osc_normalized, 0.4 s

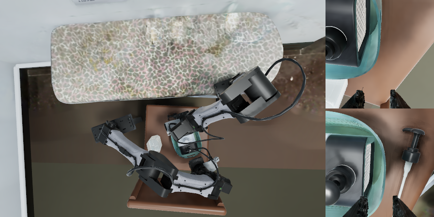R -96 -10 -45, -8 24 -97, 100 -1 -8, 21. L -305 2 -47, 10 19 -98, -100 3 -10, 22. Camera -6 0 849, 2 6 -100, -34 -94 -6

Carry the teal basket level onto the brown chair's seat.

[-0.005, -0.004, -0.003, -0.010, 0.006, 0.004, 0.53, -0.001, -0.003, -0.007, 0.003, -0.004, -0.001, 0.54]
